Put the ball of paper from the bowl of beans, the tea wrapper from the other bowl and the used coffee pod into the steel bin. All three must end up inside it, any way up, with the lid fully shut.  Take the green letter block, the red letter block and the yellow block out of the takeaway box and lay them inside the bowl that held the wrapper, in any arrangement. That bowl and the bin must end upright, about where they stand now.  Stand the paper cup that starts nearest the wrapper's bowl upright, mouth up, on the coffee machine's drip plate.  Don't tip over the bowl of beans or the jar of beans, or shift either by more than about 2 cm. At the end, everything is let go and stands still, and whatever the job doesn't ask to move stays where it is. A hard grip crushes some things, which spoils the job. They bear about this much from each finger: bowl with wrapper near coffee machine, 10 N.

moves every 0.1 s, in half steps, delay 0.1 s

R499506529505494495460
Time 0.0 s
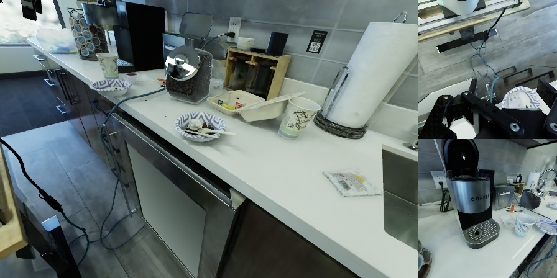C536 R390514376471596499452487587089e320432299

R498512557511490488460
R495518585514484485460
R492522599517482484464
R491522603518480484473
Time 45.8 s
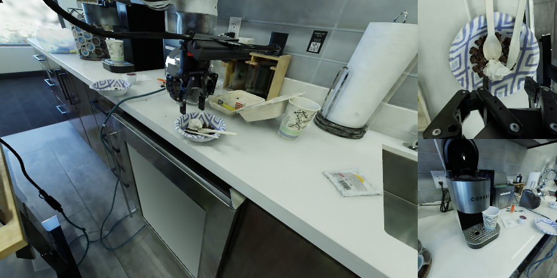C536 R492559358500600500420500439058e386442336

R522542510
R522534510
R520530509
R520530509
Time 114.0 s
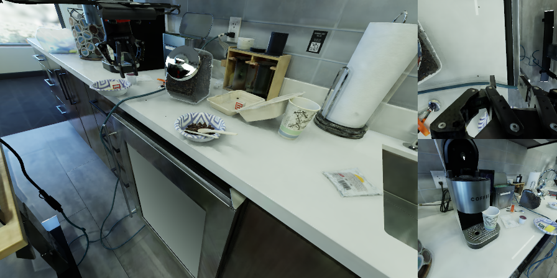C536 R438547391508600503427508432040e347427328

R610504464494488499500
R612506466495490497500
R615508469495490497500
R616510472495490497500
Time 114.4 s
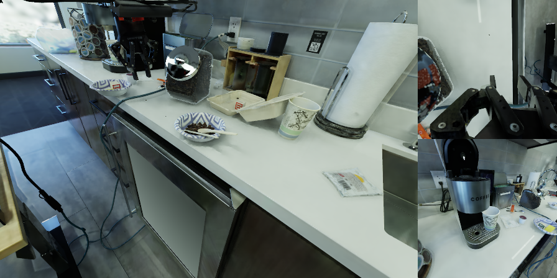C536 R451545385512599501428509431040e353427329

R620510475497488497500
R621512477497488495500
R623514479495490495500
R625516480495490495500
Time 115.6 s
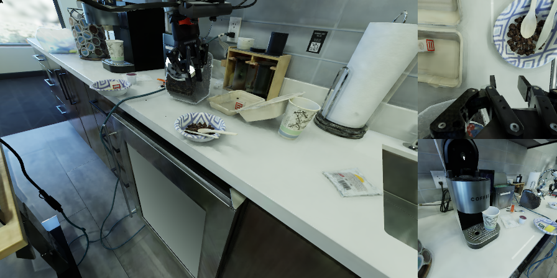C536 R493544379523597498434514426040e377436336

R622528531493490496500
R618528538493490496500
R612530547494490499500
R608530556494492500500
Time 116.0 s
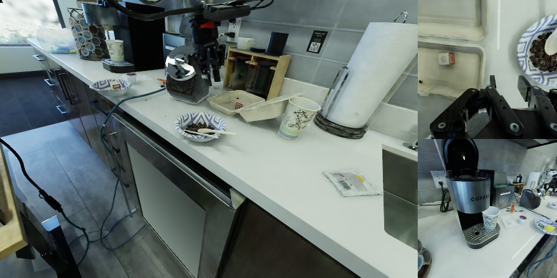C536 R508544384528596498436517425040e386443341

R602530561494492500500
R602532563492492500500
R599538564492492500500
R596544561494494500500
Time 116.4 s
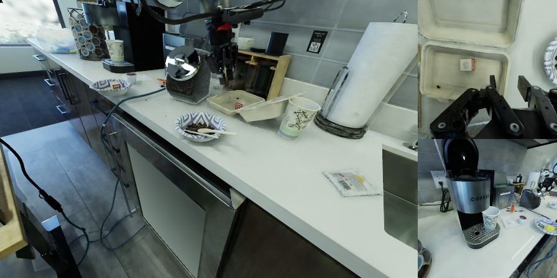C536 R519544393530595498438518424040e394452346

R578544544494494500500
R569548536496496501500
R563550530495496503500
R557548529495496503500
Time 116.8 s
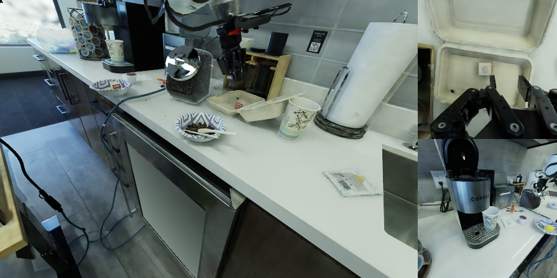C536 R528547401531595497439518423040e401462351

R549548527495496503500
R542548523495496503500
R535546517495496503500
R531544514497496503500
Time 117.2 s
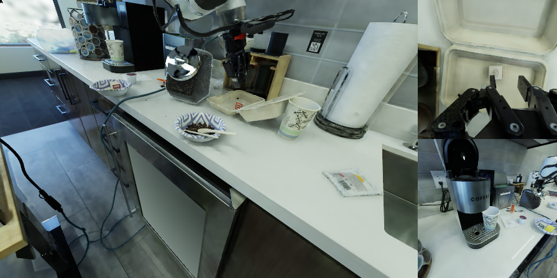C536 R533549405532595497439517423040e406471353

R529542509
R525540508
R523540508497496503500
R518540509497496503500
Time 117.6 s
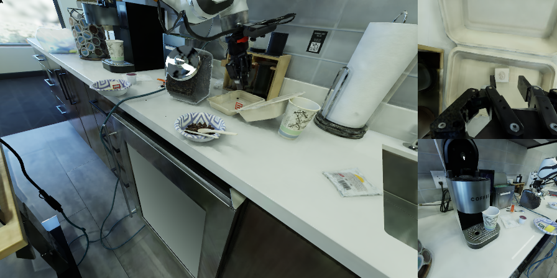C536 R536551407532595496439517423040e408477355

R515538506497496503500
R510534501497496505500
R509532498497496505500
R507530496497496505500
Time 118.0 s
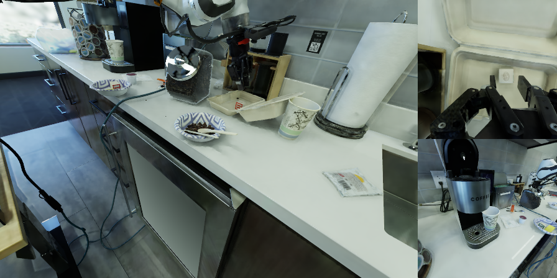C536 R537552408532595496439517423040e409481356

R505530495497496503500
R507526498
R507516498
R507502498
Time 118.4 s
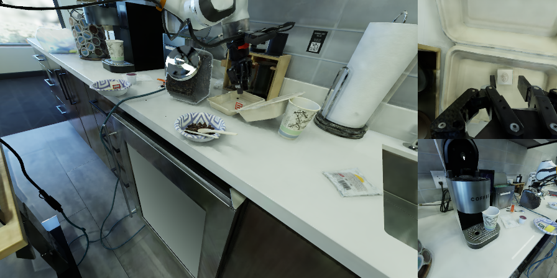C536 R537556408530595495439515422040e410484356

R505492497
R502490499
R500492500
R496498499
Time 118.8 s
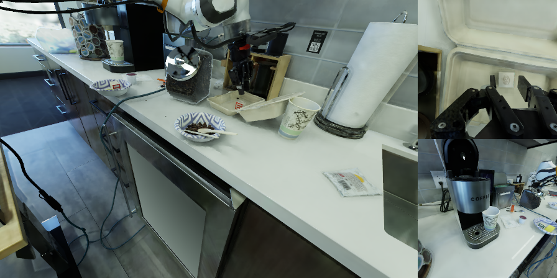C536 R538556407531595495440515421040e411486356

R496502501
R496504501
R496502501
R496502501
R496502501
R496502501
R496502499
R496502499
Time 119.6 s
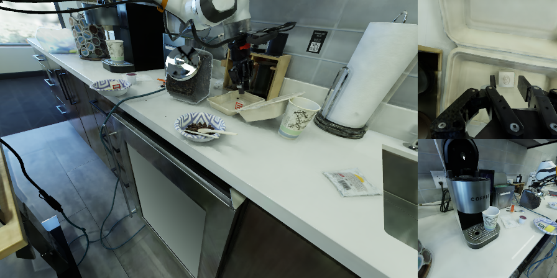C536 R538556408531595495440516421040e411486356

hold
hold
hold
hold
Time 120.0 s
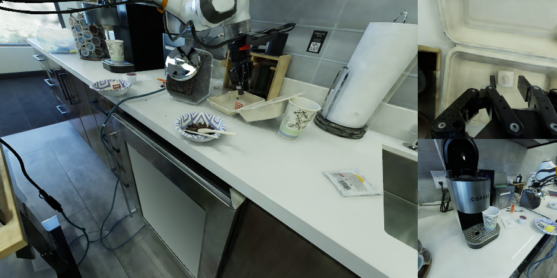C536 R538556407530595495440515421040e411486356

R500496500
R500520500500500500508
R500538502500502500508
R501548502500502500506
R505552503
R509550506
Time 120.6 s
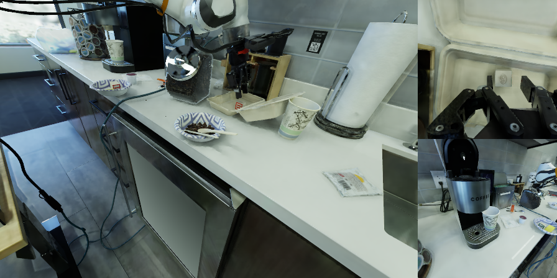C536 R536560407529596495440514421048e411486356

R511544507
R513536505503502495500
R513526505503502495500
R511524505503504495500
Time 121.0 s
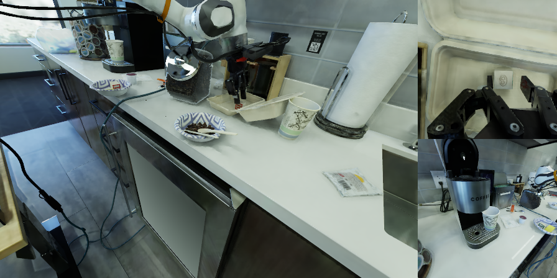C536 R536566407529596495440513421047e411488356

R511524505
R512526503
R512526503
R514522503501504496500
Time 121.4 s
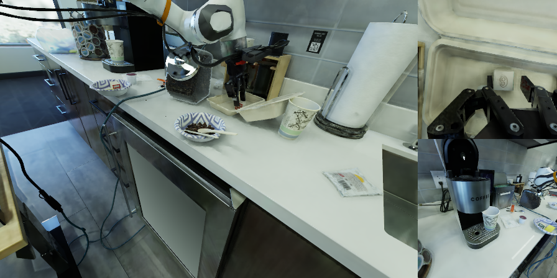C536 R536568407529596495441514421047e411488356

R513518505501504496500
R513518505501504496500
R513518505501504496500
R513518505501504496500
R513518505501504496500
R513516505501504496500
R511518505
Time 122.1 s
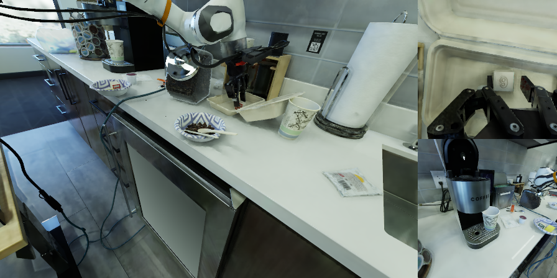C536 R536568407529596495440514421047e411488356

R507518504
R503518503
R501520502
R500520502
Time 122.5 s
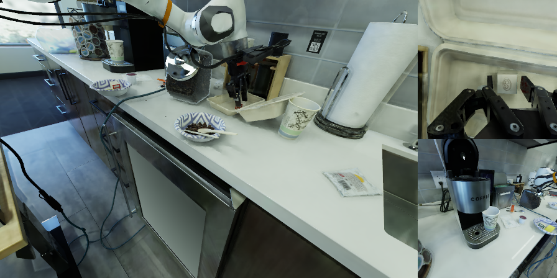C536 R538568408530595496439516422047e412490356

R498520501
R496520501
R498520501
R498520501
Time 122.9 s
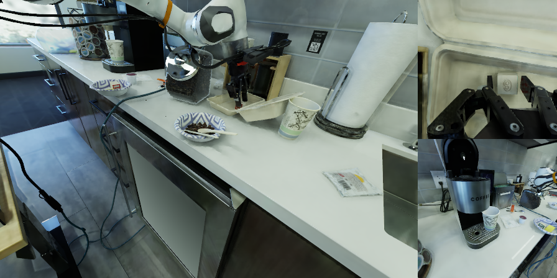C536 R538568407530595496439516422047e412491356

R498504501502498500505
R498490501503498503505
R497490503507498504500
R497488503513496507500
R497488503516494510500
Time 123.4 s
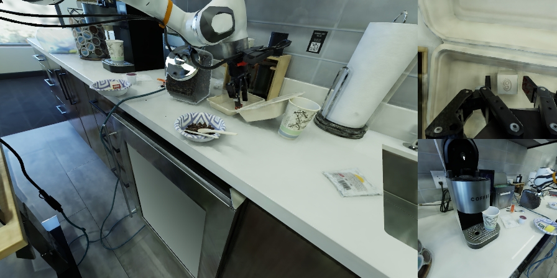C536 R538568408529596497439516423053e412491356

R500484502518492511500
R500480498518492509500
R501474496518490509500
R502470499515490506500
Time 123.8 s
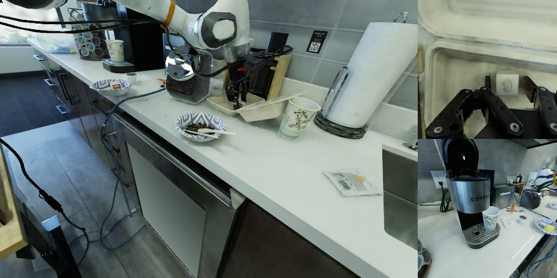C536 R537572408525597503437518424053e413493355

R503468503511490505500
R501474502510492502500
R499480504507492504500
R498484501507492504500
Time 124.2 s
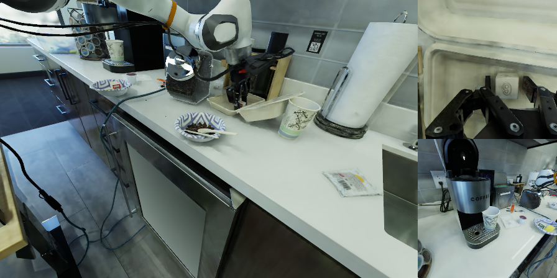C536 R538573408525597505438520424053e414494354

R498484501507492504500
R496484501507492504500
R496484501507492504500
R496484501507492504500
R496484501507492504500
R496484501507492504500
R496484501507492504500
R496484501507492504500
R496482501507492504500
R496480501507492504500
R496480501507492504500
R496480501507492504500
R496480501507492504500
R496480501507492504500
R496480501507492504500
R496480501507492504500
R496480501507492504500
R496480501507492504500
R496468501507492504500
R496456501507492504500
R496456501507492504500
R496456501507492504500
R496456501507492504500
R496456501507492504500
R496456501507492504500
R496456501507492504500
R496456501507492504500
R496456501507492504500
R496436501507492504500
R496414501507492504500
R496414501507492504500
R496416501507492504500
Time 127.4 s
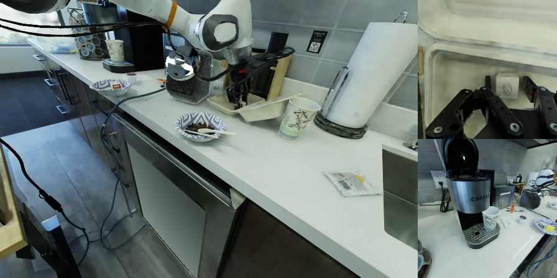C536 R538572408525597505438520424053e414494354

R494418500507492506500
R492422500507492506500
R491424502507492506500
R491424502507492506500
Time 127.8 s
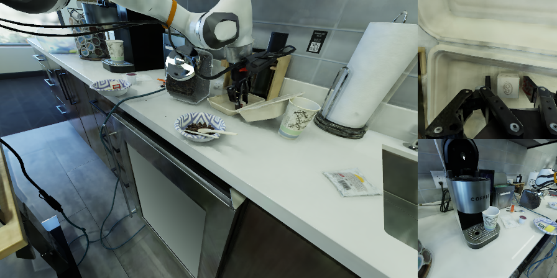C536 R538571408525597506438520424053e414494353

R492430500505492503500
R492440498503494503500
R492458498
R492480500
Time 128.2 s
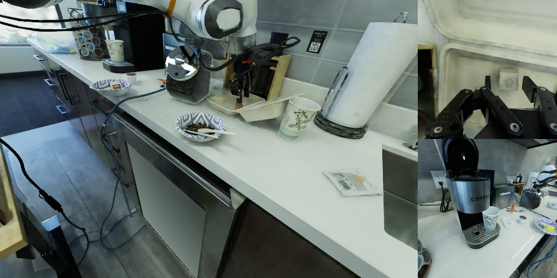C536 R538563408523597509440522423053e414492352

R494500500
R494512499
R497512497
R500506498
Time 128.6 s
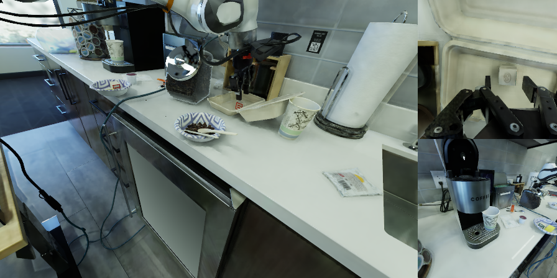C536 R537562408522597509440521423053e414490352

R504498499
R508494500
R508494500
R506498500
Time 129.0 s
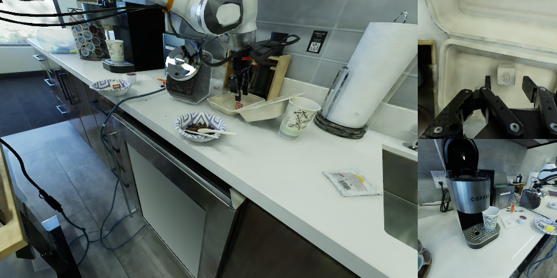C536 R537562408521597509440521422053e413489352

R504500499
R502502499
hold
hold
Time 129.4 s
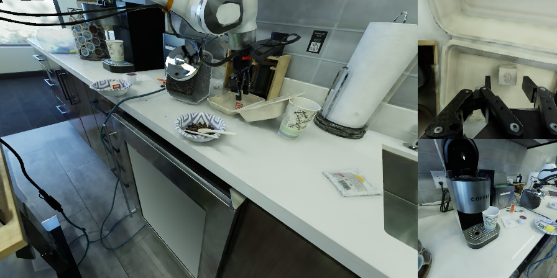C536 R537562408522597510440521423053e413489352

hold
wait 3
R500514500
R500526500
R500532500
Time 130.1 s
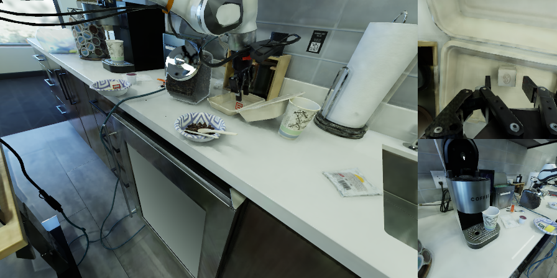C536 R537562408522597509440521423053e414489352

R502528500
R503526503
R505524503
R505526503
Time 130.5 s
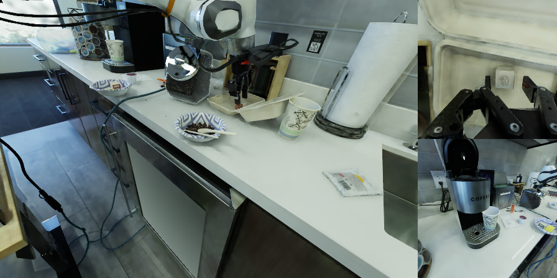C536 R537566407522597509440520422053e414489352

R507528504
R507530504
R507528504
R507522504
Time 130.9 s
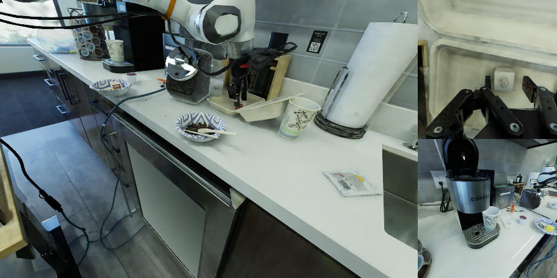C536 R537568407522597509440520422053e414490352

R507516504
R507510504
R507508504
R507508504
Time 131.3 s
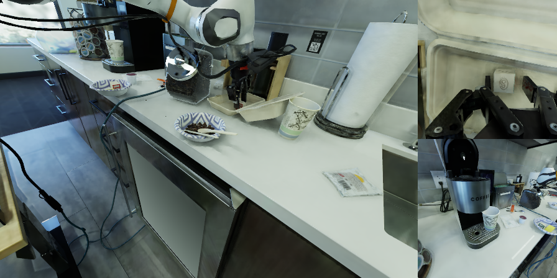C536 R537570407522597509440520422053e414491352

R507508504
R507506504
R507502504
R507500504
R505498503
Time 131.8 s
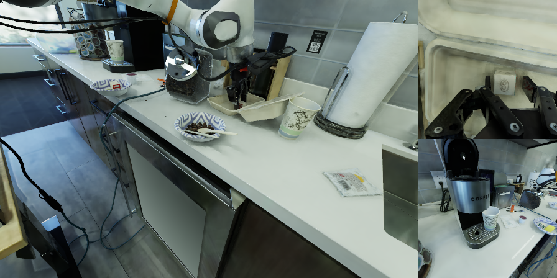C536 R537571408522597509440521423053e414492352

hold
hold
hold
R497500497
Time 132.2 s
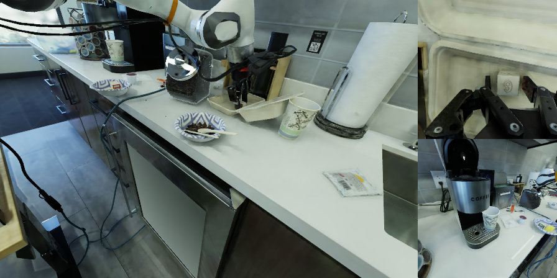C536 R538571408523597510440522423053e414493352

R497500497
R497500497
R497500497
R497500497
R497500497
hold
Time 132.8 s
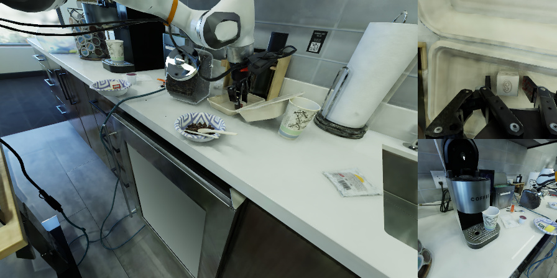C536 R538571408523597509440521423053e414493352

hold
hold
R498498500500500500460
R498498500500500500460
R498498500500500500460
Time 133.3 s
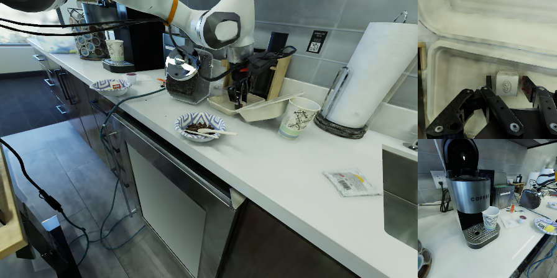C536 R538571408523597509440521423045e414493352

R498498500500500500460
R498498500500500500467
R498498500500500500467
R498498500500500500467
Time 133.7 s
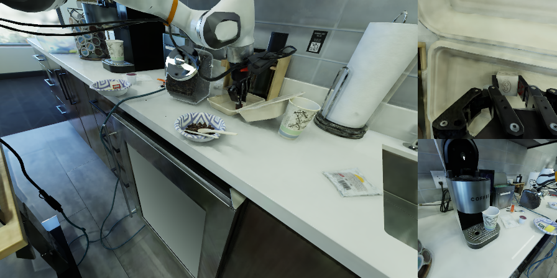C536 R538571408523597509440521423033e414492352

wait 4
R493452488
R486406476
R472384462501510502490
R457382448501516504490
R434414436500528506490
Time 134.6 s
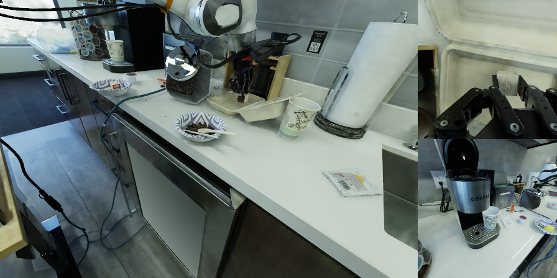C536 R538559406525597509439523424032e412484351

R417444428500534508490
R428476443500528508490
R425490444502532507490
R425498444503536505490
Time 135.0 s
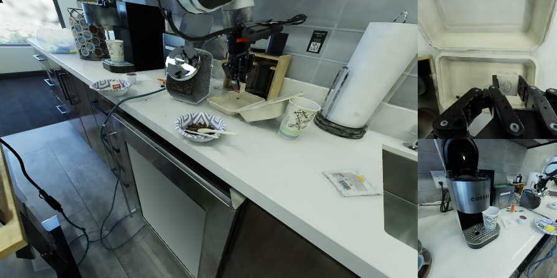C536 R530549398522597505427520434032e406467347

R421498439505542503490
R415494437505546503490
R408488440505548503490
R405486445505550503490
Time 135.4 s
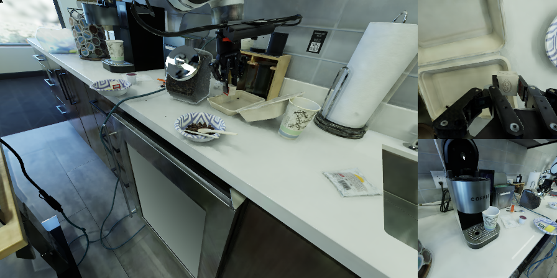C536 R520550388520598501414518451032e399456344

R402486455506550501490
R400486462506552501490
R400488471506552501490
R399488476506554501490
